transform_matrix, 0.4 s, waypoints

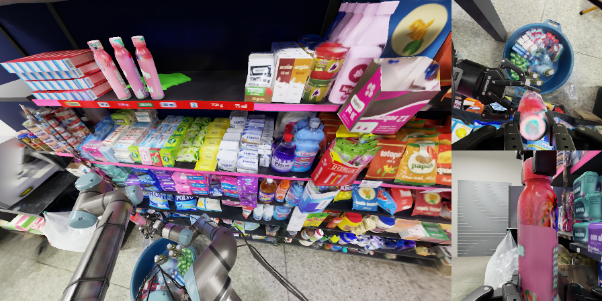R 313 601 894, 14 99 -1, 99 -14 0, 47. L 309 596 1023, 0 0 -100, -20 98 0, 33. Camera 80 -16 1773, 69 16 -70, 15 -99 -8
right matrix: -0.002 0.991 0.137 0.313 0.006 -0.137 0.990 0.601 1.000 0.003 -0.005 0.894; gripper: 0.047
left matrix: -0.981 -0.196 -0.001 0.309 -0.196 0.981 -0.001 0.596 0.001 -0.001 -1.000 1.023; gripper: 0.033

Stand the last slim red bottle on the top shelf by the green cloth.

right matrix: 0.002 0.991 0.137 0.312 0.002 -0.137 0.991 0.601 1.000 -0.001 -0.002 0.895; gripper: 0.001
left matrix: -0.980 -0.196 0.043 0.309 -0.196 0.981 0.008 0.596 -0.044 -0.001 -0.999 1.023; gripper: 0.058
